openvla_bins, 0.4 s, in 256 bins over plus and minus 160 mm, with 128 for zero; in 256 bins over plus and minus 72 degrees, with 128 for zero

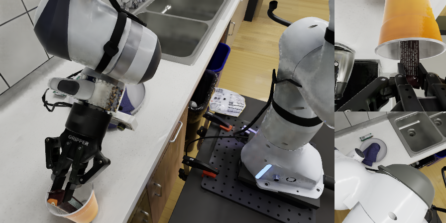R -196 149 406, -33 94 -9, 92 30 -25, 23. Camera 625, 0 -67 -74

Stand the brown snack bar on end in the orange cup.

128 129 129 128 128 128 0
